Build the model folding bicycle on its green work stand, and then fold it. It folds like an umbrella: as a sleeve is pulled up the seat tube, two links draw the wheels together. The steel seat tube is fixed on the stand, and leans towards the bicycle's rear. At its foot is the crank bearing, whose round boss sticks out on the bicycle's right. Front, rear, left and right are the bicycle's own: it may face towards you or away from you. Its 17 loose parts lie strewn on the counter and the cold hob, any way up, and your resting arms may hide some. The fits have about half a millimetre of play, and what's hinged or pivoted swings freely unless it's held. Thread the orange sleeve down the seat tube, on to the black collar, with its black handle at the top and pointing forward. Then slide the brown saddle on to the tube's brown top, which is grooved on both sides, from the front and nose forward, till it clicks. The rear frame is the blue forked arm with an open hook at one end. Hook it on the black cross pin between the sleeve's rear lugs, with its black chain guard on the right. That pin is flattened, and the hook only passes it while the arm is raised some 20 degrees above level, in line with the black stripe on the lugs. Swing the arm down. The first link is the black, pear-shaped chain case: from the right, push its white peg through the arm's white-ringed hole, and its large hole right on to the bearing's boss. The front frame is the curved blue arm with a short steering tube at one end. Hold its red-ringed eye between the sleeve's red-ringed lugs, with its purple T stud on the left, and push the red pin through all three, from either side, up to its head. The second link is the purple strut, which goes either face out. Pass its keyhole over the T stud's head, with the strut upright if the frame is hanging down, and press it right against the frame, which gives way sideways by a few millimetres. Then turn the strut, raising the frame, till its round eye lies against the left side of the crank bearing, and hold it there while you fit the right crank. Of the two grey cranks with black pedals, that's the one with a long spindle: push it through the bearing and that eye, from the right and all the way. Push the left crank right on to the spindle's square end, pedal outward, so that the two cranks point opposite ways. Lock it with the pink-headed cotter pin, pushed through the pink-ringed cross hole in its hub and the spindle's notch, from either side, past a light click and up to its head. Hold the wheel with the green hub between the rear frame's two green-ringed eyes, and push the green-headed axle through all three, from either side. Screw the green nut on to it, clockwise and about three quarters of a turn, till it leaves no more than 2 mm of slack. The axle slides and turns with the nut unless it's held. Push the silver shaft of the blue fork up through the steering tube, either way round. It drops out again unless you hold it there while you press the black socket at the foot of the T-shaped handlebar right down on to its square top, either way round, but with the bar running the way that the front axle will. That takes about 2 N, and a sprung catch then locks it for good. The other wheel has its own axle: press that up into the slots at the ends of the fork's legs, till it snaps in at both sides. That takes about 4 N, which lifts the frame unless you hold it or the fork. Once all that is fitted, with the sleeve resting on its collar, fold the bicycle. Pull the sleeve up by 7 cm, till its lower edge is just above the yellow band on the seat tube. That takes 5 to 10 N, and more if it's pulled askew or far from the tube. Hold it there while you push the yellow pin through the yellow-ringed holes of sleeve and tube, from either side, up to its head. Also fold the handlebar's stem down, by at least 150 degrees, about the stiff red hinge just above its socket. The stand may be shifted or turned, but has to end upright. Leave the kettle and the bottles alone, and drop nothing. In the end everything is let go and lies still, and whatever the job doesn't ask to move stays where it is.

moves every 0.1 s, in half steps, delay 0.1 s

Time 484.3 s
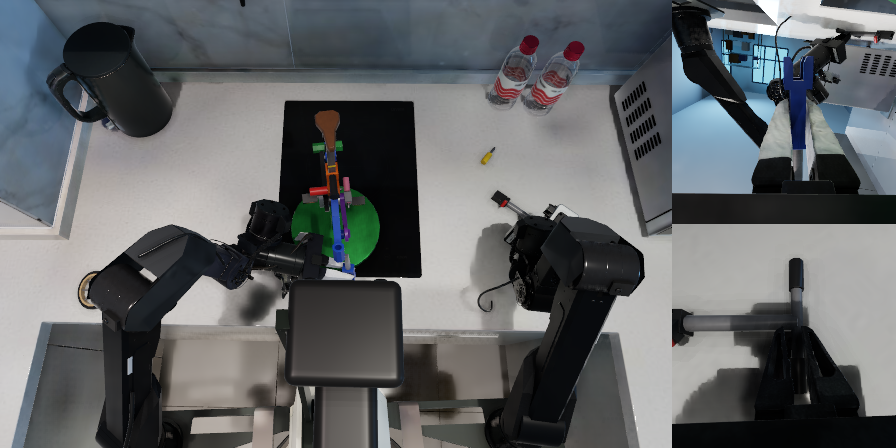C571 R610732323546564562579503439008 L509708295595529487510512599006

L497494503
L497494503
L499494504
L499496504
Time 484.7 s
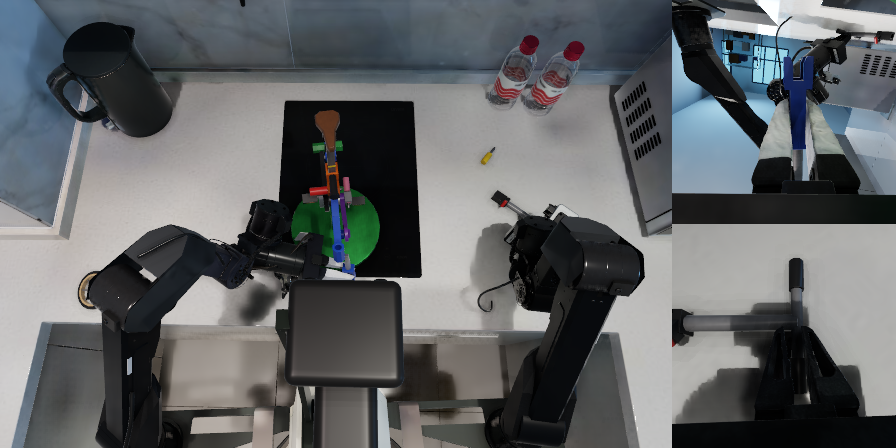C571 R610732323546564562579503439008 L509708295595529487510512599006

L499496504
L499496504
L497496501
L497496501
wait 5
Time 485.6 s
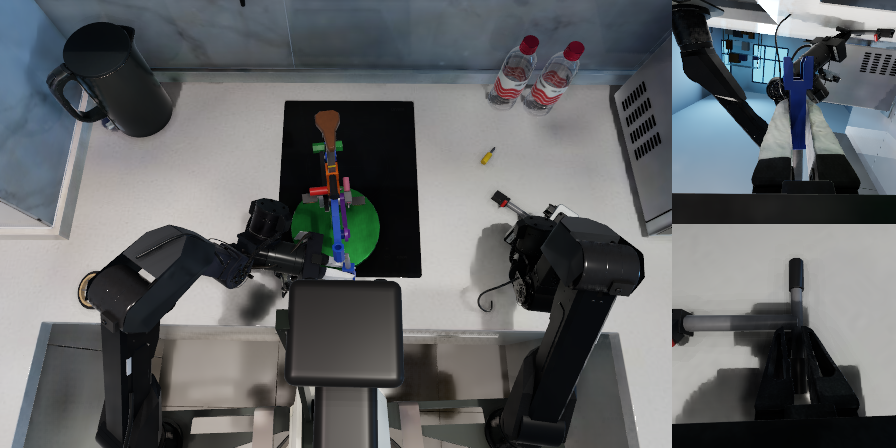C571 R610732323546564562579503439008 L510708295595529487510512599006

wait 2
L501508498
L503514497
L504520495
L501522496
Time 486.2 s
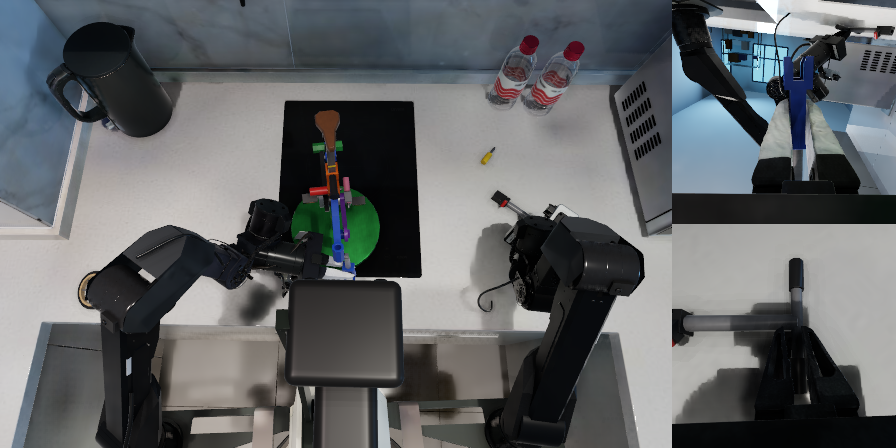C571 R610732323546564562579503439008 L510708295595529488510510599006

L501518496
L501512498
L501508498
L501506498
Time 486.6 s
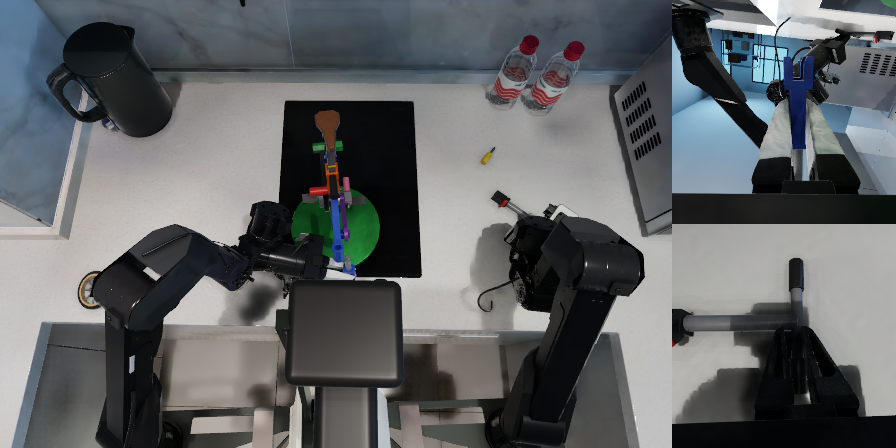C571 R610732323546564562579503439008 L510710295595529487510511599006

L499506497
L499506497
L501506498
L501506498
L501504498
L501506498
L501506498
L500506500
L500506500
L501506498
L501506498
L501506498
L501506498
L501506498
L501506498
L500506500
L500504500
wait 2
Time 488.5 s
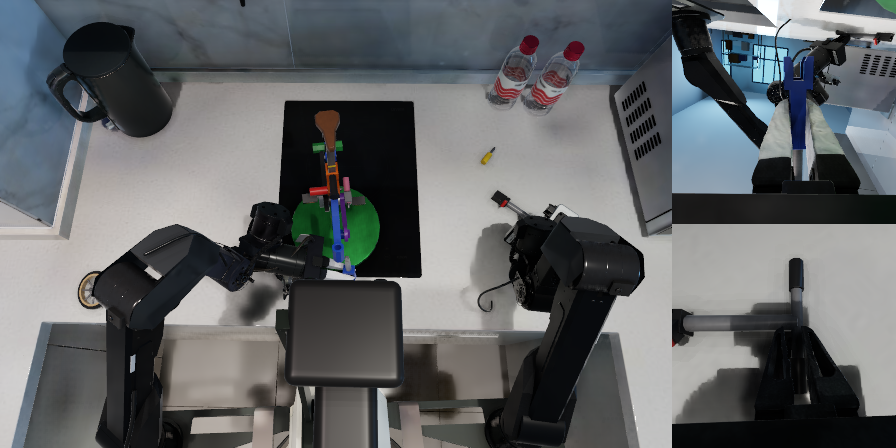C571 R610732323546564562579503439008 L510710294595529487510511599006

hold
L497500501
L493498502499500497495
L494498500
L493500502
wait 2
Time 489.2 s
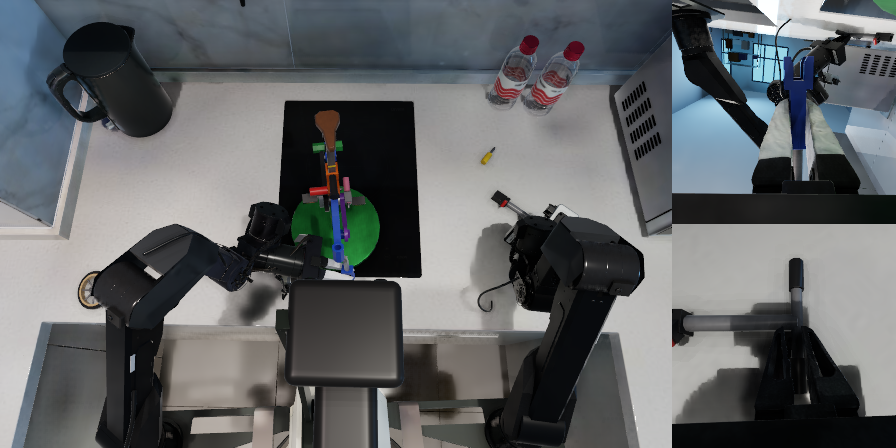C571 R610732323546564562579503439008 L509710295595528487510512599006

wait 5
L500498500
L497498501
L497496501
L499494502
L499492502
L497494501
L500494500
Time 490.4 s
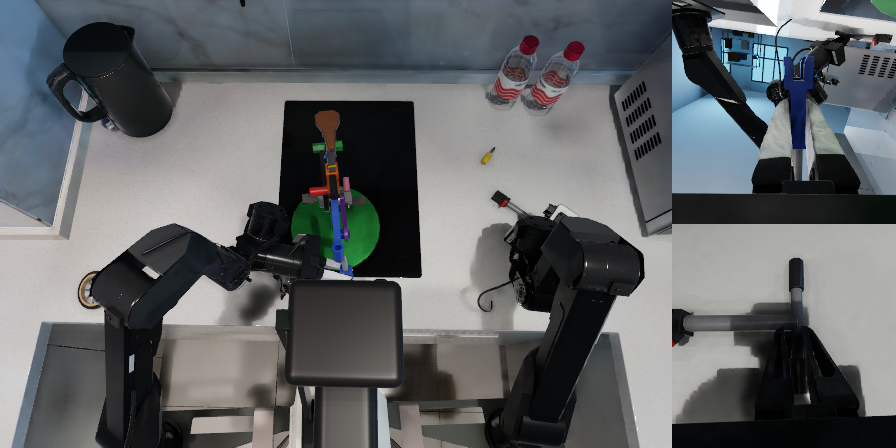C571 R610732323546564562579503439008 L508710295595528487510513599006

L503494499
L504494501
L503496503
L501494504
L499492504
L500492500
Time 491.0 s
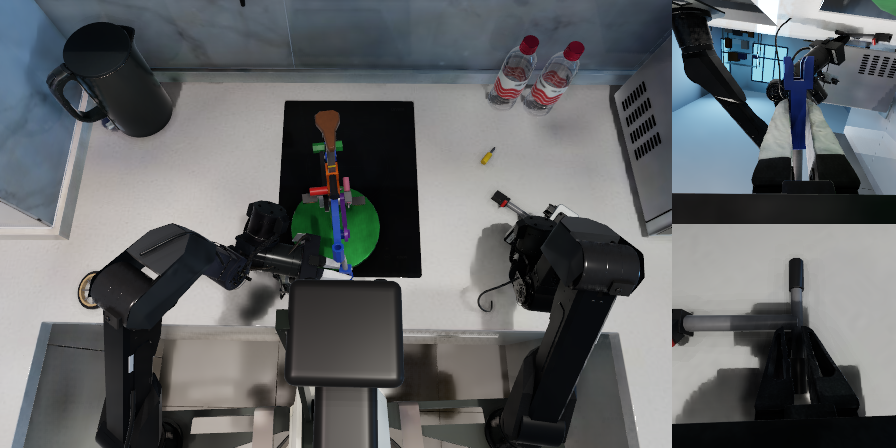C571 R610732323546564562579503439008 L508710295595529487510513599006

L501490498
L503492499
L504492501
L503492503
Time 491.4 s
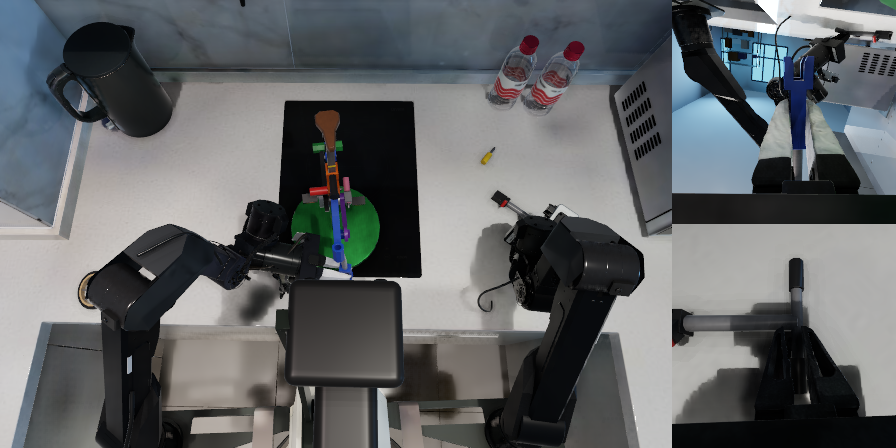C571 R610732323546564562579503439008 L508709295595528487510512599006

L501492503
L501494503
L501494503
L502496501
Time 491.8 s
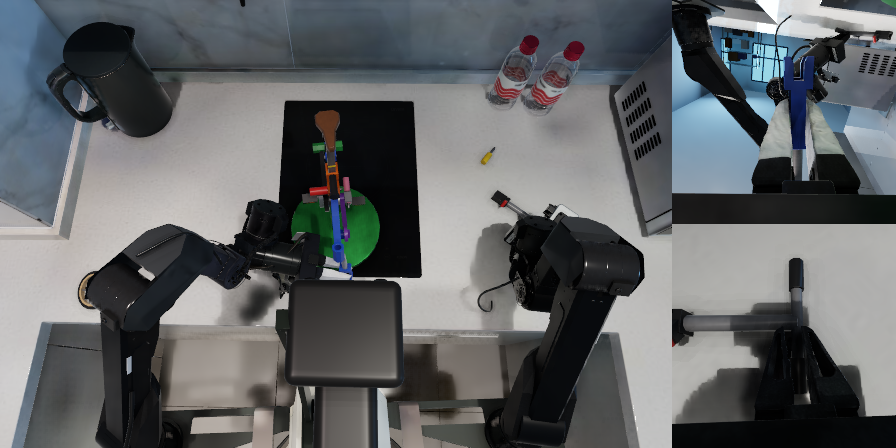C571 R610732323546564562579503439008 L508708295595528487510513599006

L502496501
L502496501
L502496501
L502496501
L502496501
L502496501
L502496501
L502496501
L502496501
L502496501
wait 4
L498500499
L497502497
hold
hold
L497494501
L499490502
L499484504
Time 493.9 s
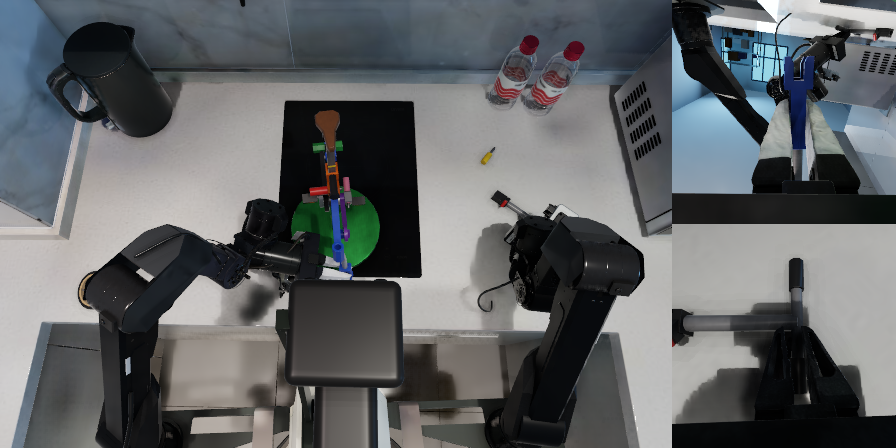C571 R610732323546564562579503439008 L508707295595528487510512599006

L499482504
L498480506
L500478506
L501474509
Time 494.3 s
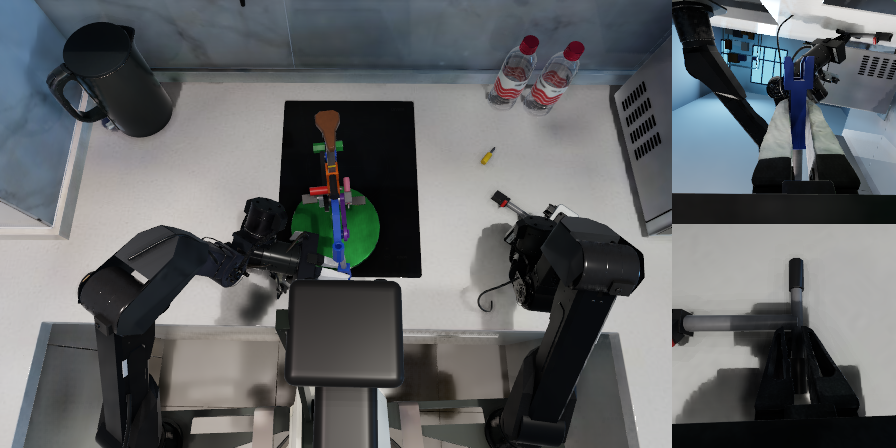C571 R610732323546564562579503439008 L507707294594530486509515598006

L501468511506500495495
L503464511506500495495
L500500500500500500495
L500500500500500500495
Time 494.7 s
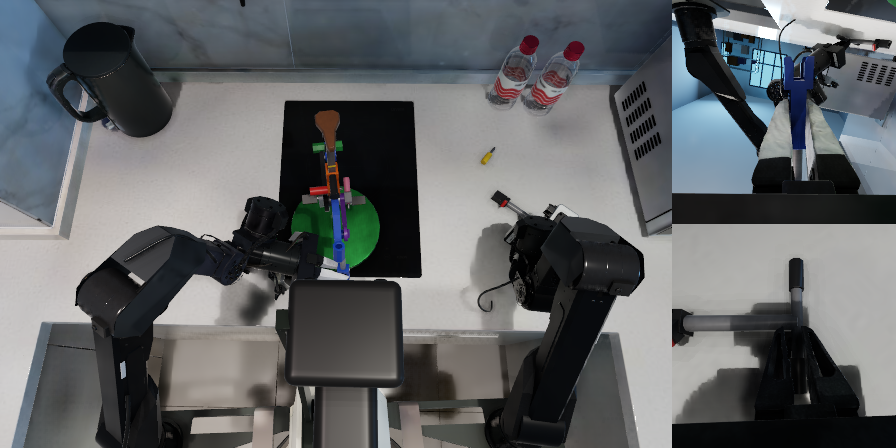C571 R610732323546564562579503439008 L507707294594532485509518598006

hold
hold
L499496502
L499496502
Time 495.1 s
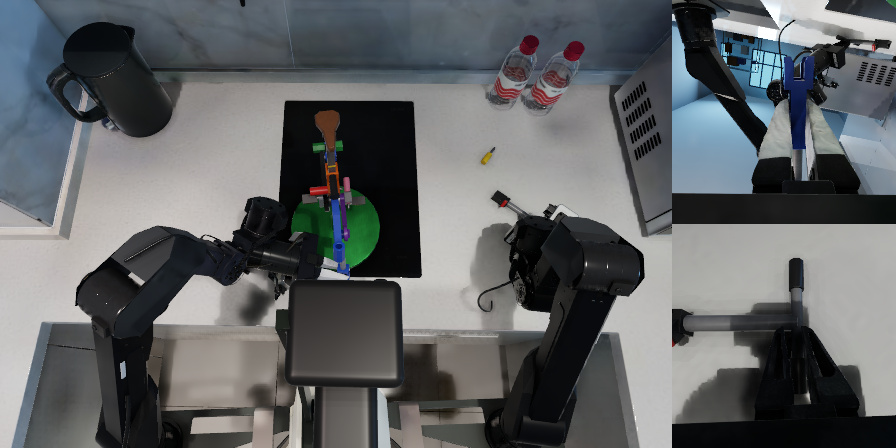C571 R610732323546564562579503439008 L507707294593532485509518598006

L503500505506498495495
L505502510511498491495
L502500507509500492495
L497496503
L498496499
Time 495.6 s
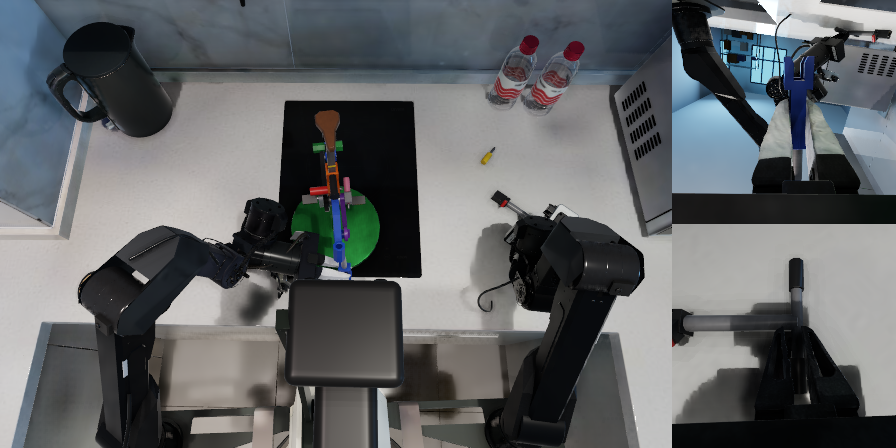C571 R610732323546564562579503439008 L508707295595530487509513599006

L503494499
L503494503
L502496507
L500494506
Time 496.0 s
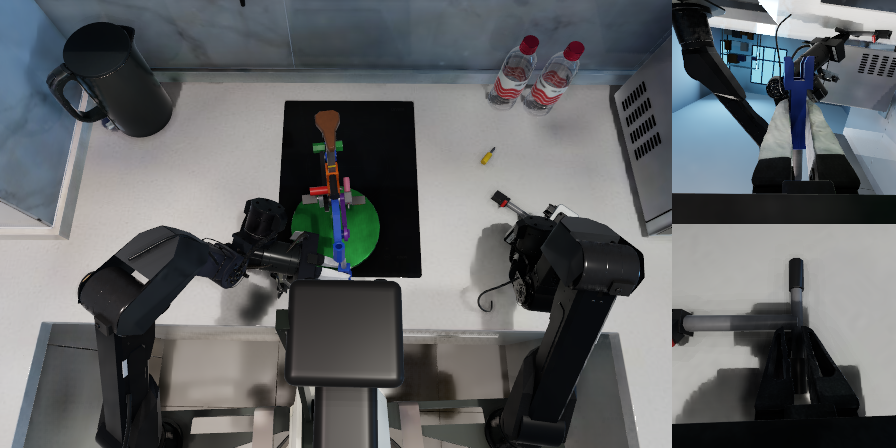C571 R610732323546564562579503439008 L508707295595530487509513599006

L498492508
L499490504
L499490502
L499484504
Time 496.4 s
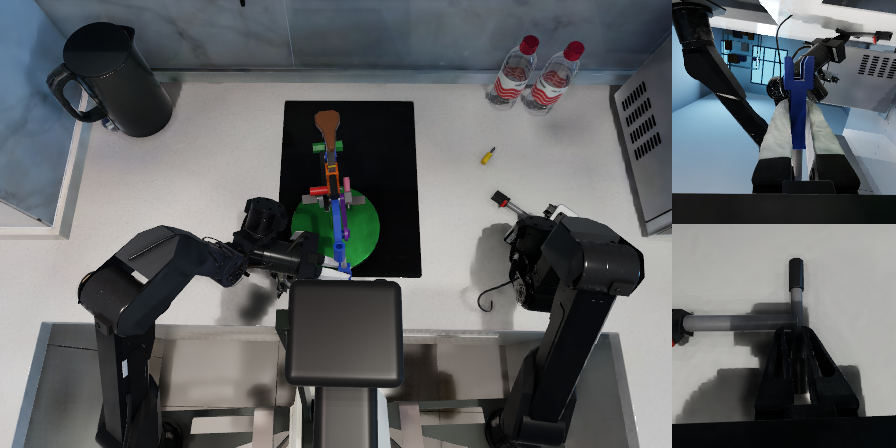C571 R610732323546564562579503439008 L508707295594530487509514599006

L500480506
L499474508
L501474509506498495495
L503470511506498495495
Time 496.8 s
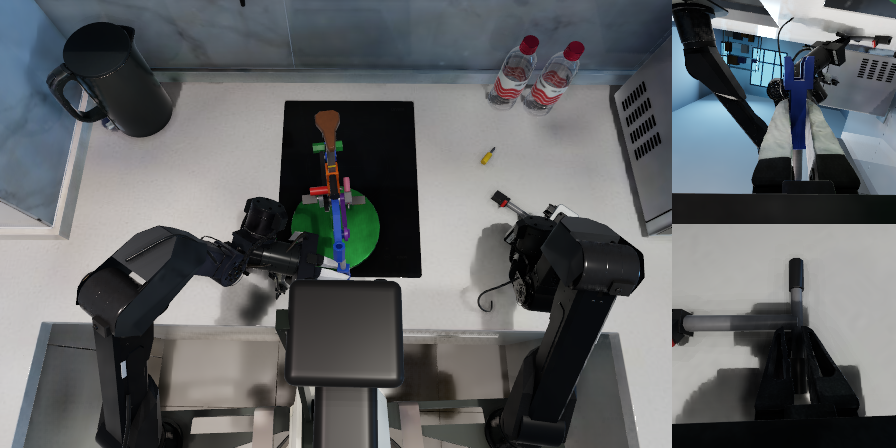C571 R610732323546564562579503439008 L507707294594532486509516598006

L503464511506500494495
L502460513507500492495
L501454515509498490495
L500500500500500500495
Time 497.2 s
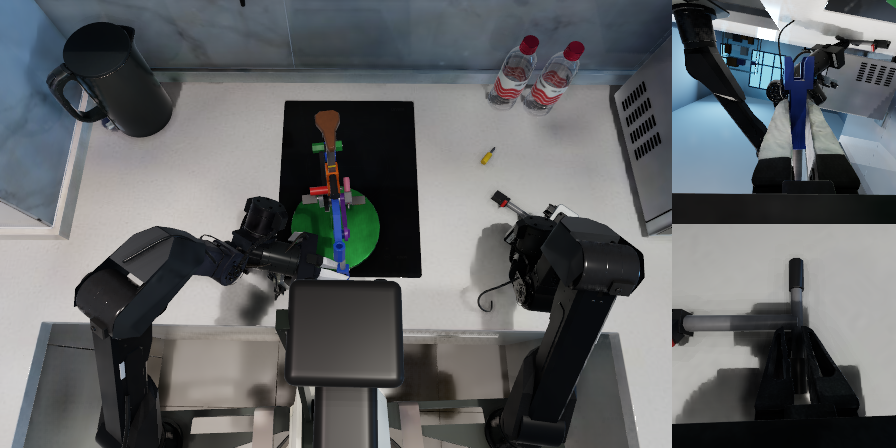C571 R610732323546564562579503439008 L507706294593533486508518598006

L500500500
L501496503
L501494504
L501494504
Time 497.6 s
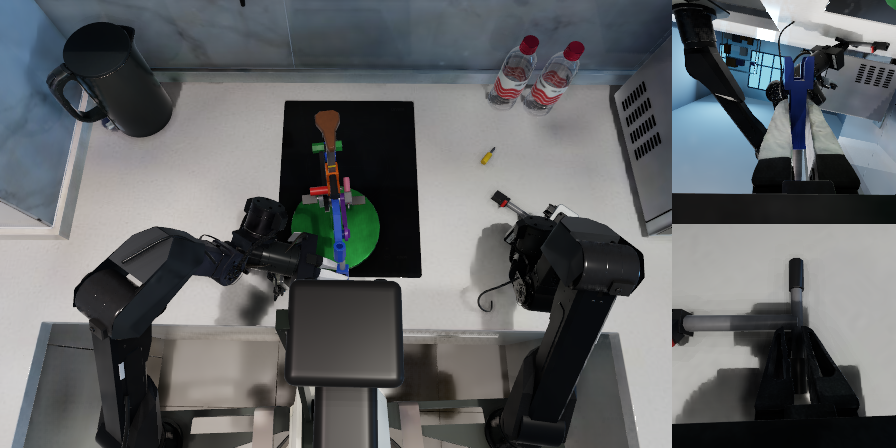C571 R610732323546564562579503439008 L507707294593533486508519598006

L504496508506498494495
L509498511511496487495
L507496513510498488495
L503496511504500495495
L498492506
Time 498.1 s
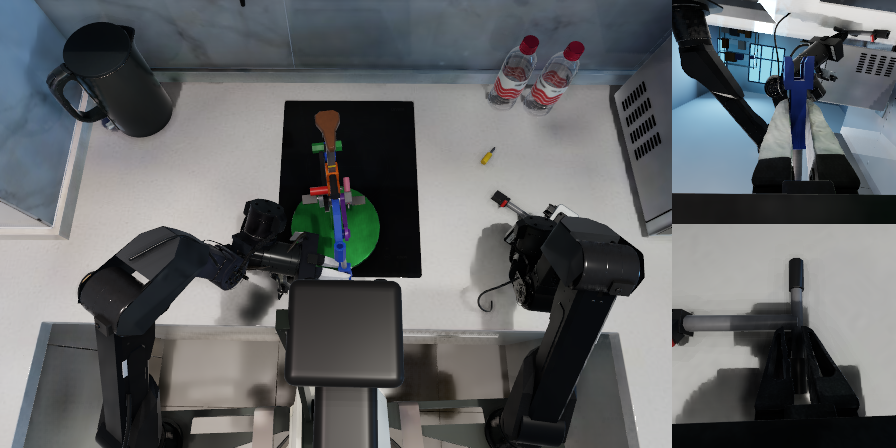C571 R610732323546564562579503439008 L508707295595529488508514599006

L495490503
L497490503
L503488503
L505488506
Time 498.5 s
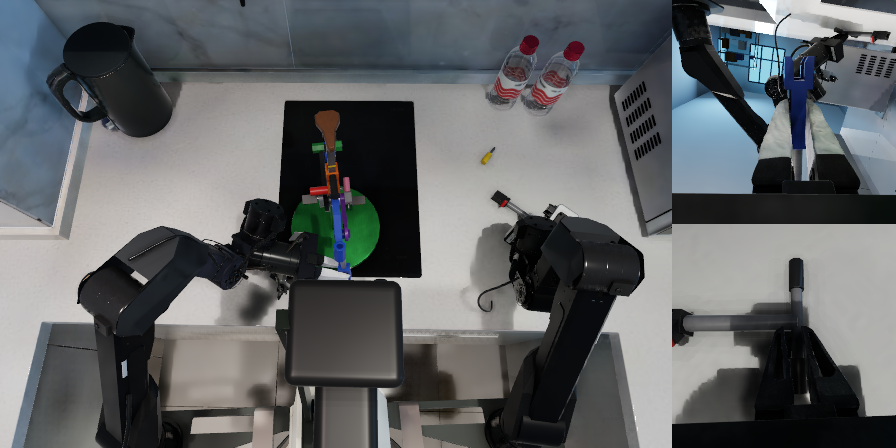C571 R610732323546564562579503439008 L507707295595530488508515599006

L503490509
L499488508
L498486508
L498482508
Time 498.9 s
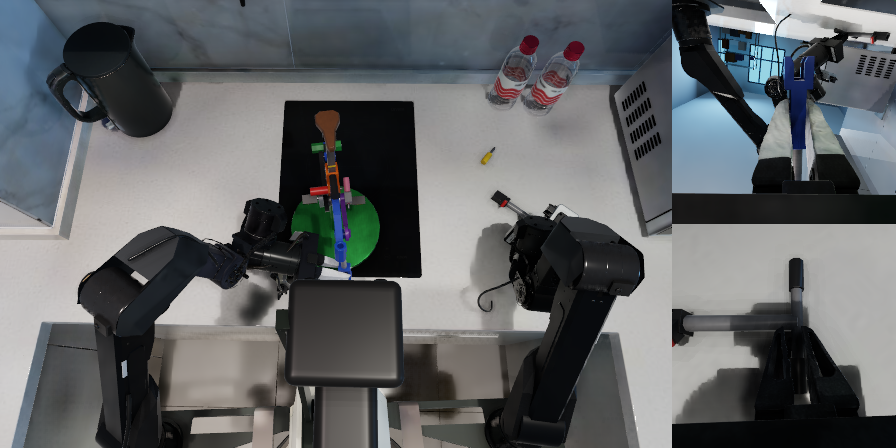C571 R610732323546564562579503439008 L508707295595530488508515599006

L499476508506500495495
L501470511506500495495
L501464511506500495495
L502460513508498494495
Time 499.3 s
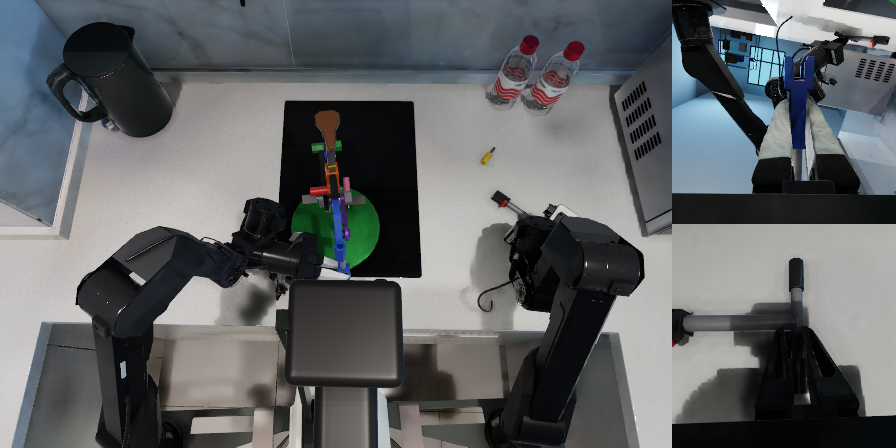C571 R610732323546564562579503439008 L507706294594531487508517598006

L503456516511498491495
L503452516511500491495
L503446516510500488495
L503442518512500487495
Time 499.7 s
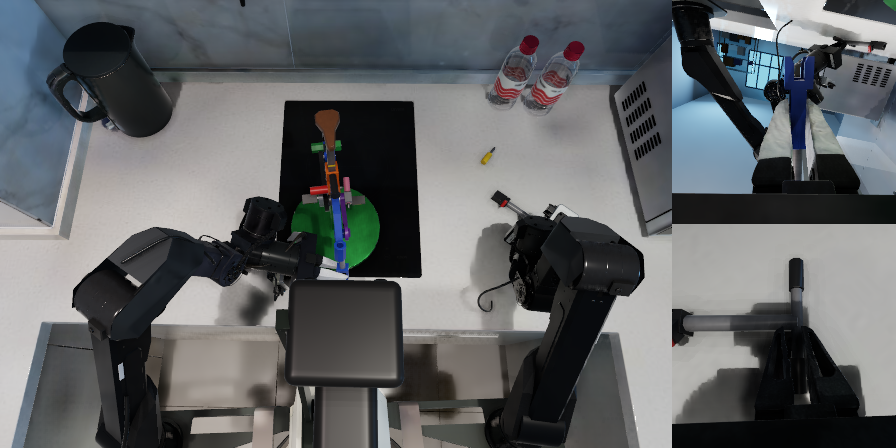C571 R610732323546564562579503439008 L506706294593534487507519598006

L500500500500500500495
L500500500
L501494503
L502490507
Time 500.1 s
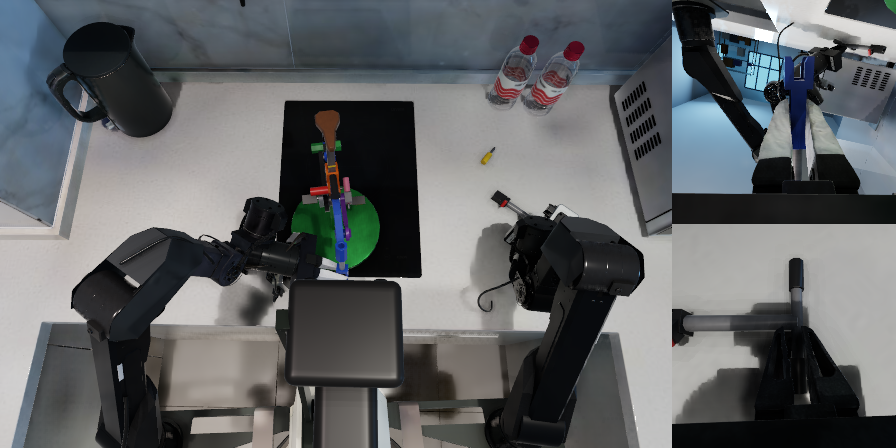C571 R610732323546564562579503439008 L506706294593534486507521598006

L502490507
L502490507
L501496504
L501504503
L501514503
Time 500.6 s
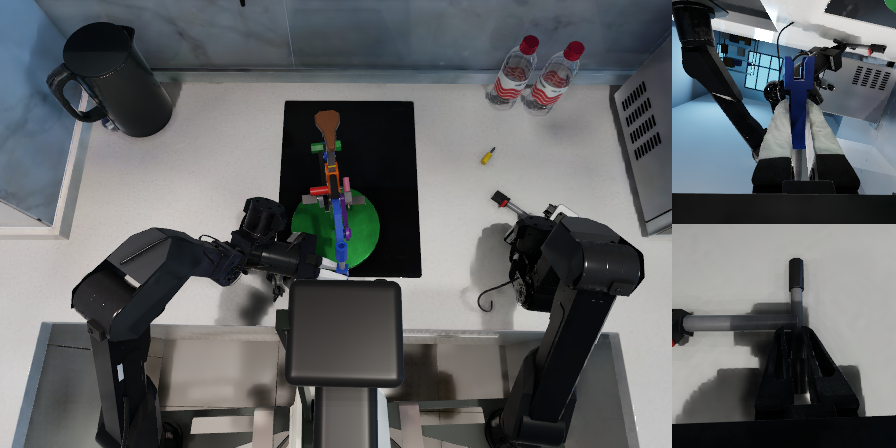C571 R610732323546564562579503439008 L506706294593534487507520598006

L501522498
L499524497
L497522497
L497518497
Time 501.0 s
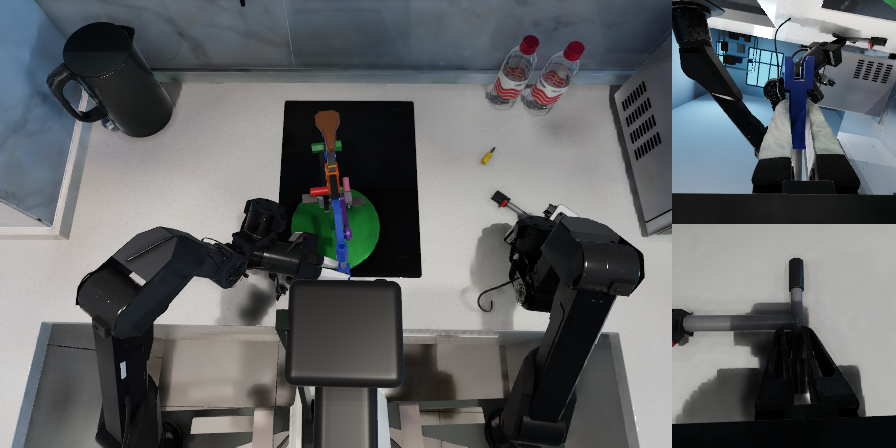C571 R610732323546564562579503439008 L507707294594532488507517598006

L497514497
L497512497
L497512497
L497512497
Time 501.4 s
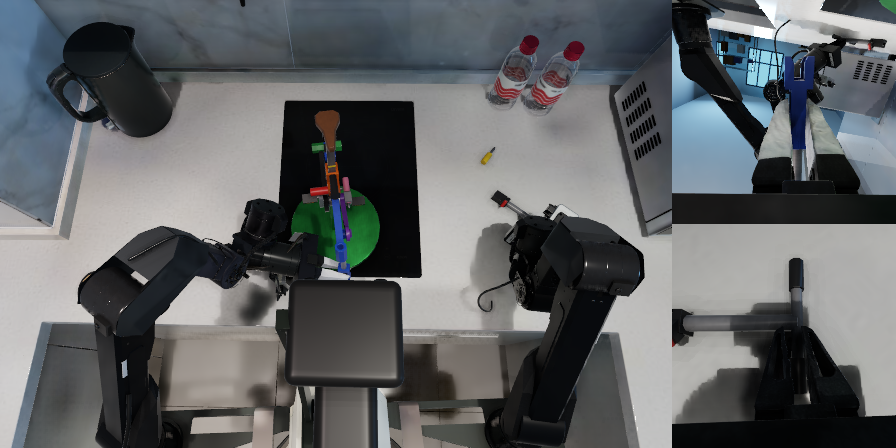C571 R610732323546564562579503439008 L507708294594532488507517598006

L497512497
L497510497
L498506499
hold
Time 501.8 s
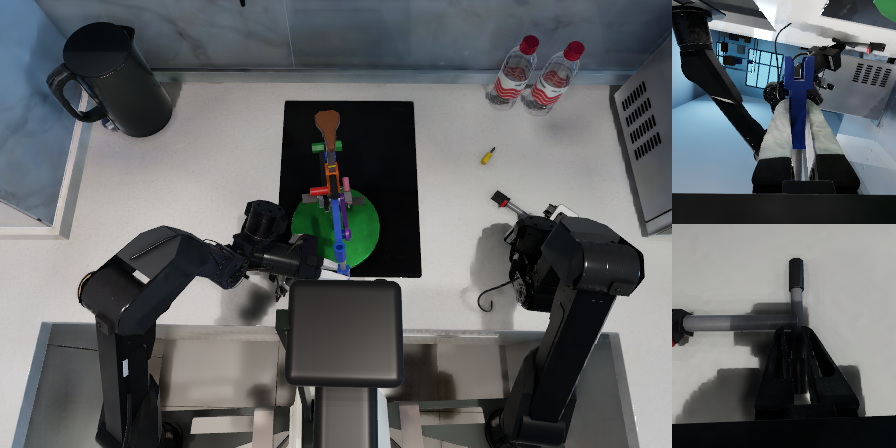C571 R610732323546564562579503439008 L507709294594532488507518598006

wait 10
L505500504503498497495
L510500507507498492495
L511502506506498494495
L507504498
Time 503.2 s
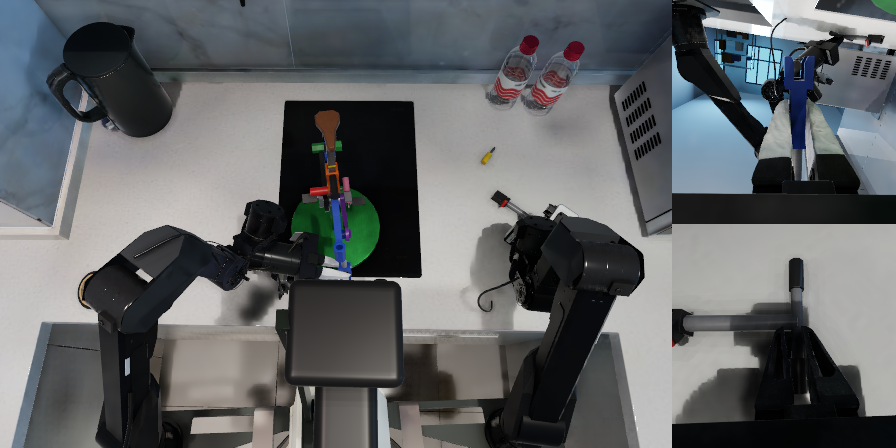C571 R610732323546564562579503439008 L508709296595530490506514599006

L503502497
L501492496
L503486499
L502482501
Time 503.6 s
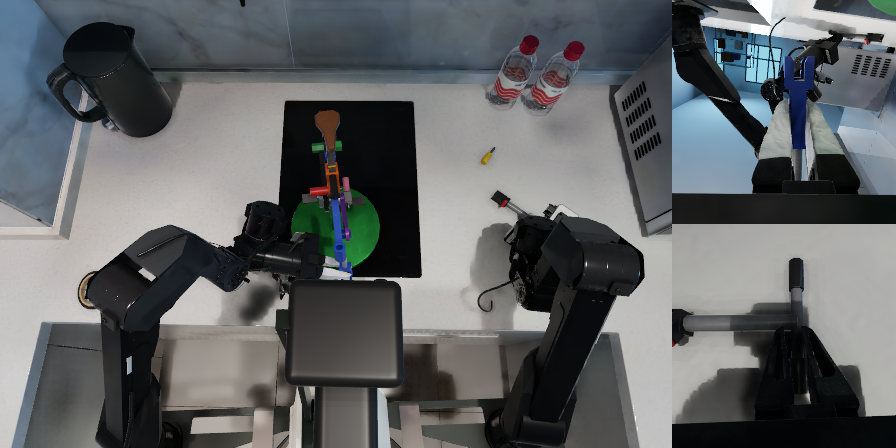C571 R610732323546564562579503439008 L508709296595530490506514599006

L501482503
L503478503
L503478503
L502478501
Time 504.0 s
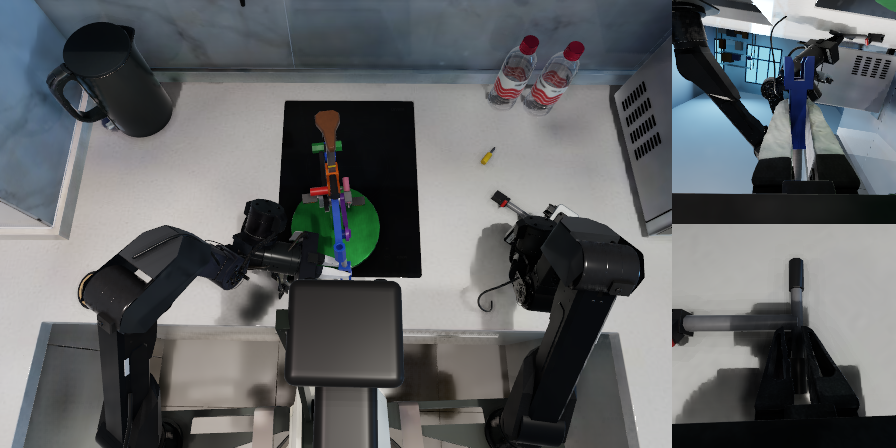C571 R610732323546564562579503439008 L508708296595530490506515599006

L502476501
L502476501
L503476503
L504476501
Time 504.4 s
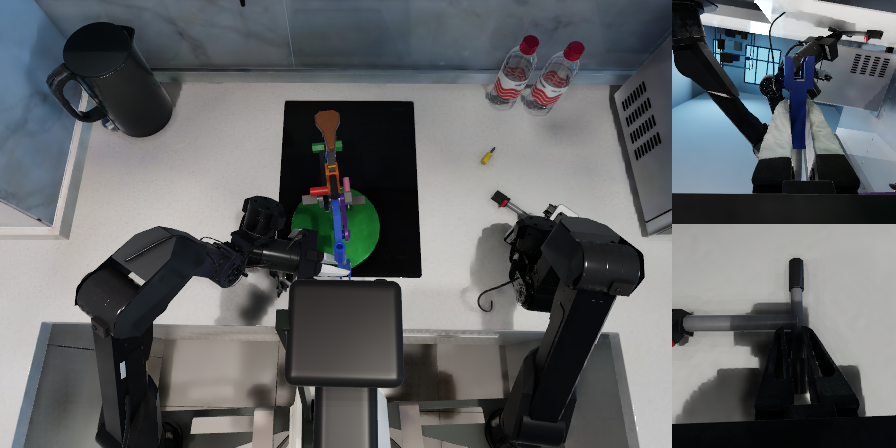C571 R610732323546564562579503439008 L507705296595531490506515599006

L502476501
L503476499
L503474499
L504472501
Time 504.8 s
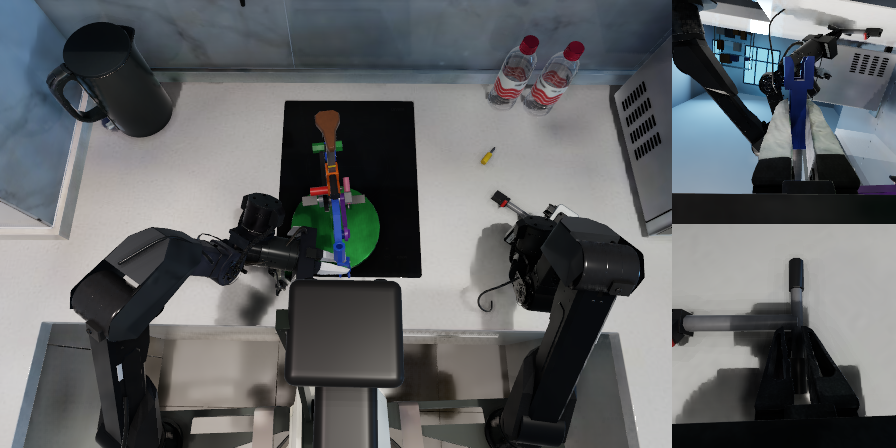C571 R610732323546564562579503439008 L507704297594531490505516599006

L504470501504502495495
L505464504506502494495
L505460504506502494495
L505456504507502492495
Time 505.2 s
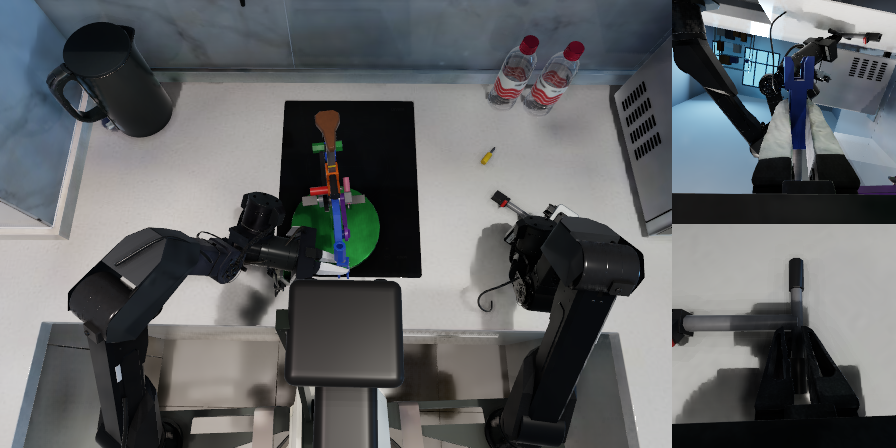C571 R610732323546564562579503439008 L507703296594533489505518598006

L505452504509502490495
L500500500500500500495
hold
L502494501
